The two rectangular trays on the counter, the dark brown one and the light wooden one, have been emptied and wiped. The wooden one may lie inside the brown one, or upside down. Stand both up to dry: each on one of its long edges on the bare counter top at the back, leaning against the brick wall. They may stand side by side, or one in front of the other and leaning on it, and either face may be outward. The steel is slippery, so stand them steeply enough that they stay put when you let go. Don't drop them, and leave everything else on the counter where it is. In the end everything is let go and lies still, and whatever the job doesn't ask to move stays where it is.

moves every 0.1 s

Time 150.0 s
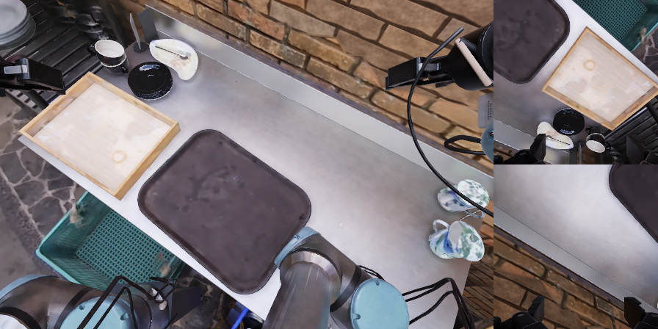C566 R575589329497587549400501493087 L414588321495588547400499492088

R497505501499498500460
R493510501498497501460
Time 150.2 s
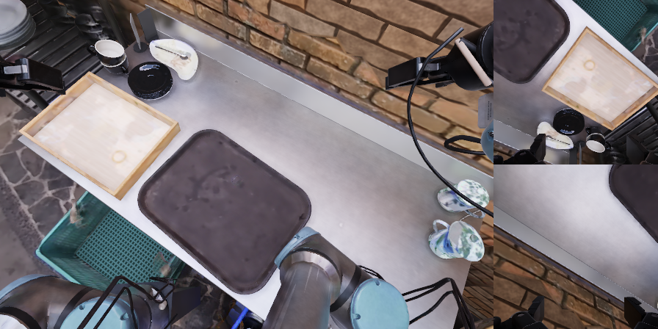C566 R575589329497587549400501493087 L414588321495588547400499492088

R483524503494492502460
R474538505491488503490
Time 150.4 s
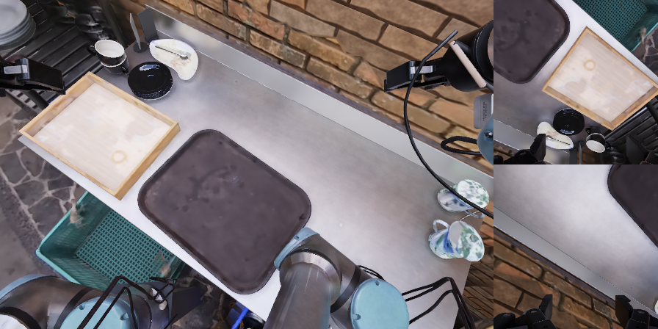C566 R573592330495588547400500490064 L414588321495588547400499492088

R462555507487483504460
R452569508483478505474
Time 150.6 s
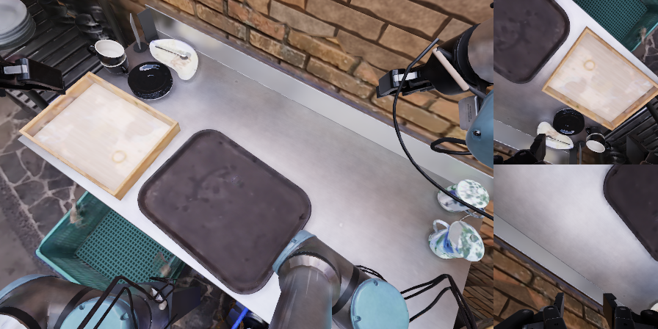C566 R569597330491590542401498484047 L414588321495588547400499492088

R445578509481475506482
R441584509480473506482
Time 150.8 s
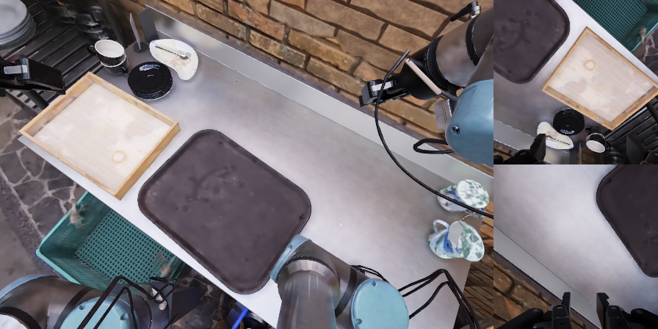C566 R563606332485593534404494474031 L414588321495588547400499492088

R439586509479472506500
R438588509479472506500
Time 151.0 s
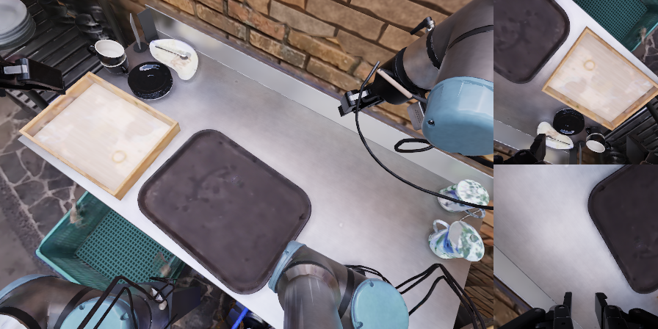C566 R556617333479595524407489464029 L414588321495588547400499492088

R438588508478472507500
R438589508478472507500
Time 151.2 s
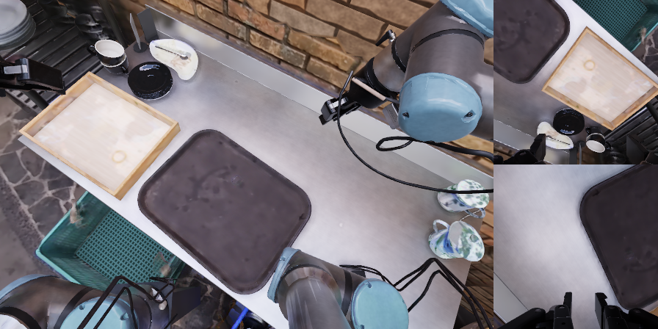C566 R550624334476596515411484457029 L414588321495588547400499492088

R438589508478472507500
R438589508478472507500
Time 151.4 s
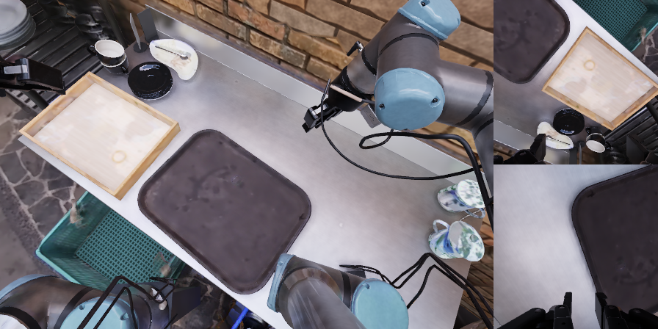C566 R541638335471596500419475447029 L414588321495588547400499492088

R438588508479472506500
R438587509479472506500
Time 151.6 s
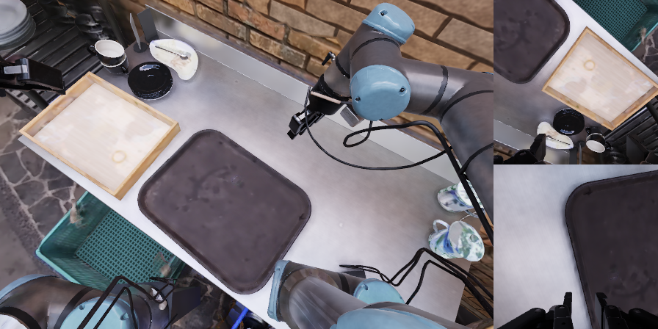C566 R534648336469594488426468440029 L414588321495588547400499492088

R443580509481474506500
R447574508482476506500
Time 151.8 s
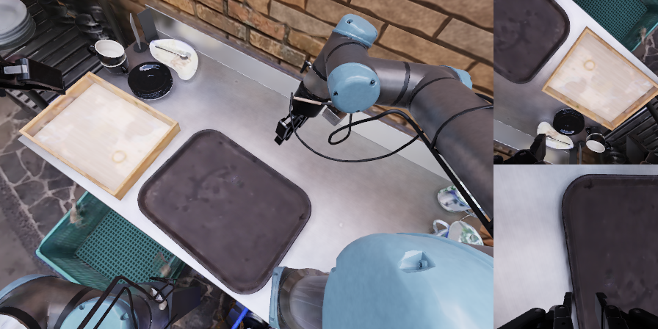C566 R527658337468592477434461436029 L414588321495588547400499492088

R458559506486481505500
R468546505489485504500
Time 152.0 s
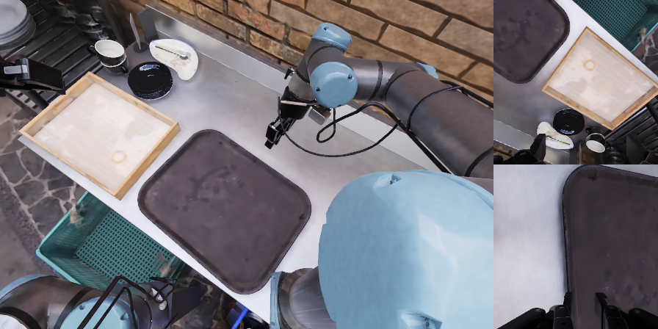C566 R521666338469589468441455433029 L414588321495588547400499492088

R479530503493490502500
R488518502496494501500
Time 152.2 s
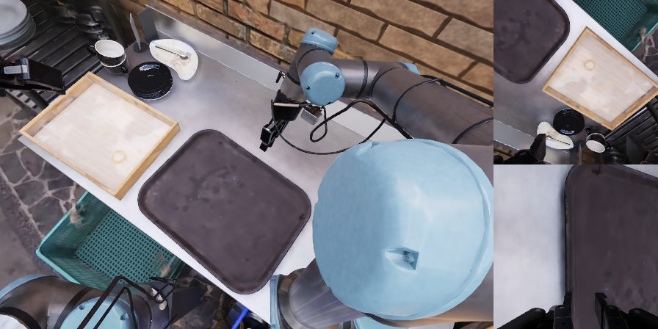C566 R518670339469588463445452432029 L414588321495588547400499492088

R493509501498497501500
R497504501
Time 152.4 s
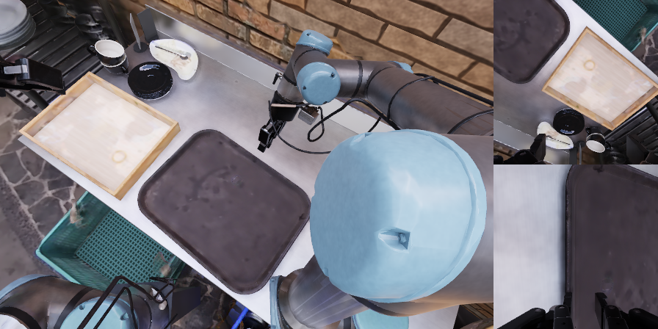C566 R518671339470587462446451431029 L414588321495588547400499492088

R498502501
hold
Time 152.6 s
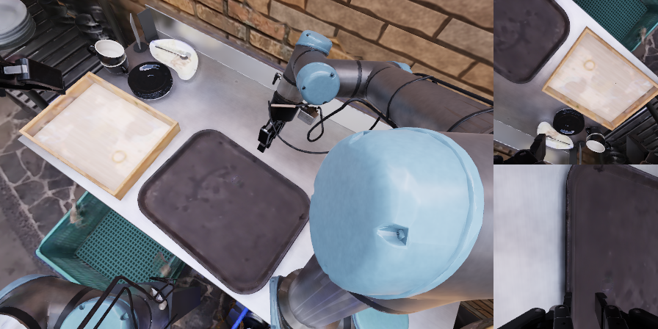C566 R517672339470587462446451431029 L414588321495588547400499492088

hold
hold
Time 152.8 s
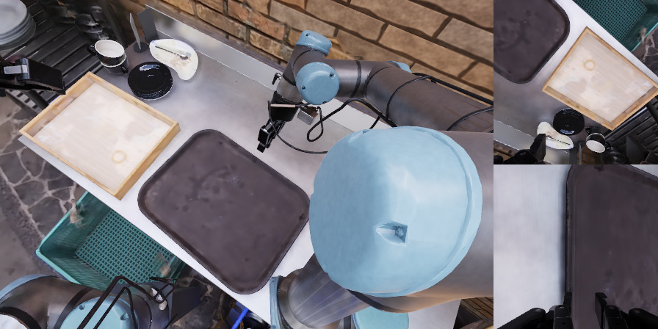C566 R517672339470587461446451431029 L414588321495588547400499492088

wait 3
R500506499498500501500
R499513499496500503500
R497528497492500505500
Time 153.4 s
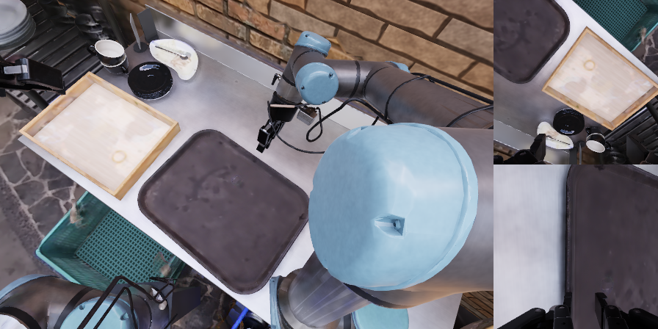C566 R517673339469586460447449432029 L414588321495588547400499492088

R495541495490500507500
R494543494491500506500
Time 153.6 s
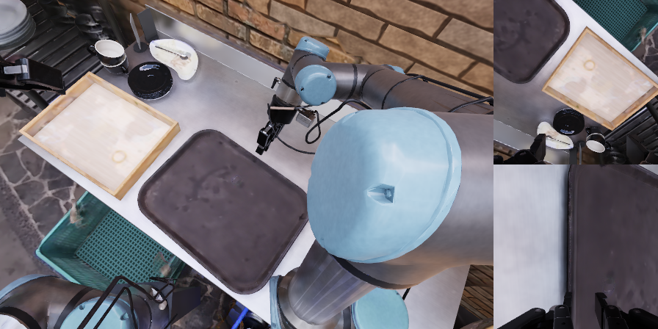C566 R516677338467584457448446434029 L414588321495588547400499492088

R494541493493500505500
R495532493496500503500
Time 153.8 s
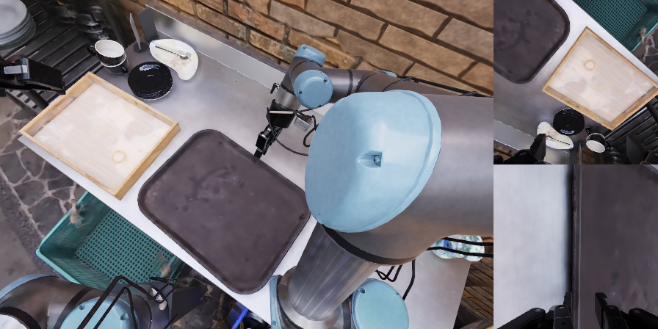C566 R515682338465582454450442436029 L414588321495588547400499492088

R496524493
R496517493499500501481
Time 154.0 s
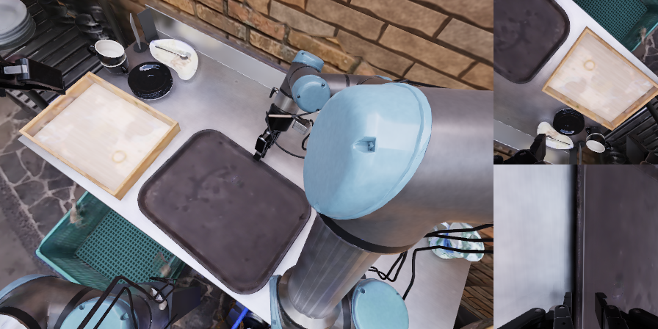C566 R515685337464581453450441436029 L414588321495588547400499492088

R497513494500500500481
R497509494500500500481
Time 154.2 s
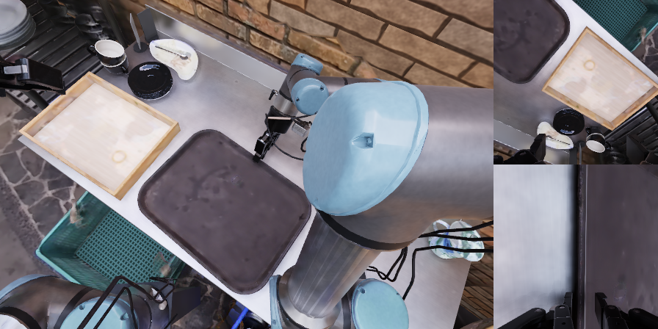C566 R514687337464581453450441436021 L414588321495588547400499492088

R497507495
R498505496
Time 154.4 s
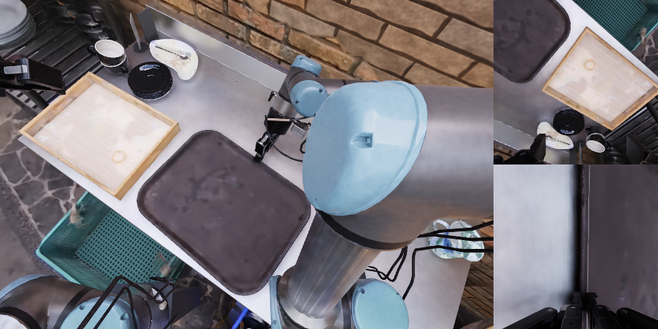C566 R514688336464581454450441436010 L414588321495588547400499492088

R498504497
R499503497499500500489
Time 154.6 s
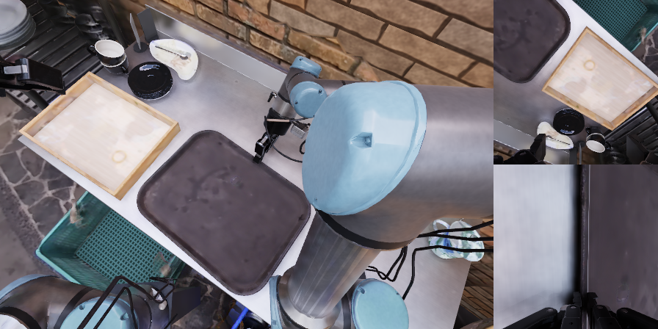C566 R514688336464581454450441436010 L414588321495588547400499492088

R499502498499500500489
R500502498499500500489
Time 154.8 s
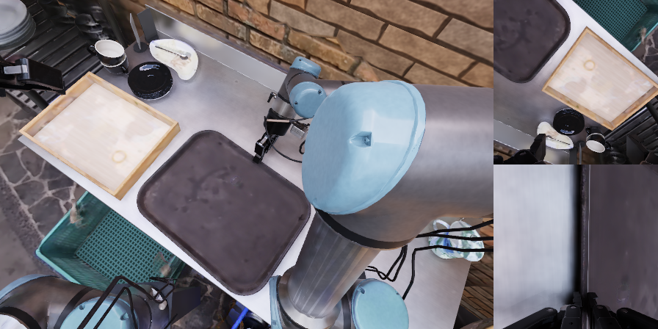C566 R514689336464581453450441436007 L414588321495588547400499492088

R500501498
R500501499500500500495
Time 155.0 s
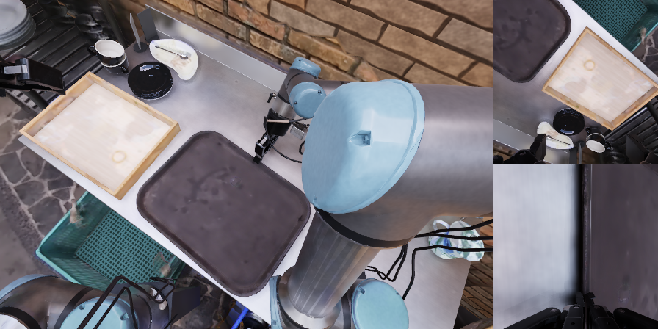C566 R514689336464581453450441436005 L414588321495588547400499492088

R500500499500500500495
R500500499500500500495
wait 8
R500495500
R500491500
